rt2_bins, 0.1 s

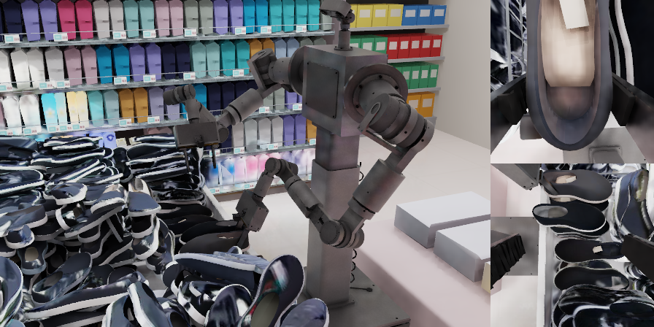R 483 -62 402, 0 48 -88, 100 -1 0, 96. L 424 176 199, 43 -3 -90, -6 -100 0, 56. Camera 943 1675 1068, -32 -88 -34, -94 34 0

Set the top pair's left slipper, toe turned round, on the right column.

0 128 128 128 128 128 128 0 125 128 130 128 128 128 215
